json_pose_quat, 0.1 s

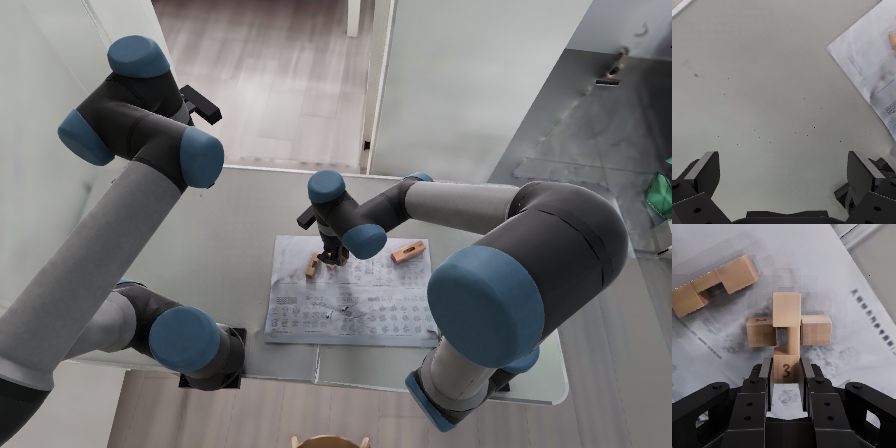R 248 7 55, -11 -12 -99, 76 -65 0, 18. L 322 318 321, 0 1 -100, -66 -75 -1, 85. Camera -170 16 1008, 47 1 -88, 1 -100 0
{"right": {"position": [0.248, 0.007, 0.055], "rotation": [0.033, 0.905, 0.417, -0.076], "gripper": 0.018}, "left": {"position": [0.322, 0.318, 0.321], "rotation": [0.005, -0.937, 0.350, 0.002], "gripper": 0.085}}

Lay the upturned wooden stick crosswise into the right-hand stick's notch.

{"right": {"position": [0.247, 0.006, 0.048], "rotation": [0.016, 0.907, 0.419, -0.042], "gripper": 0.000}, "left": {"rotation": [0.006, -0.937, 0.350, 0.003]}}
